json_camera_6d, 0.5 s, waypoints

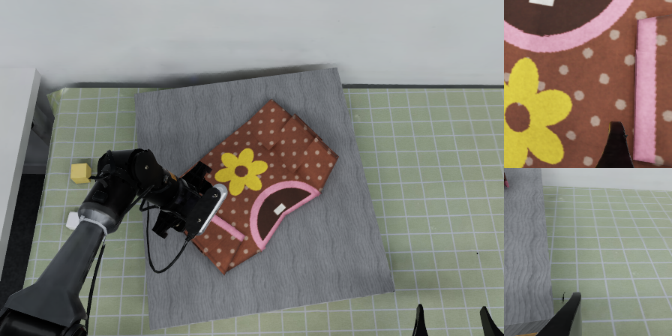R 339 247 796, 7 -74 67, 100 2 -9, 100. L -91 80 870, 38 36 85, -56 82 -10, 46. Camera 1005, 0 -38 -93
{"right": {"position": [0.339, 0.247, 0.796], "rotation": [-0.054, -0.672, -0.739, 0.996, 0.016, -0.088], "gripper": 0.100}, "left": {"position": [-0.091, 0.080, 0.870], "rotation": [0.732, 0.440, -0.521, -0.563, 0.821, -0.097], "gripper": 0.046}}

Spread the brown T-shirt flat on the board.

{"right": {"position": [0.339, 0.247, 0.796], "rotation": [-0.055, -0.672, -0.739, 0.996, 0.016, -0.088], "gripper": 0.100}, "left": {"position": [-0.087, 0.083, 0.869], "rotation": [0.722, 0.436, -0.537, -0.568, 0.817, -0.101], "gripper": 0.046}}
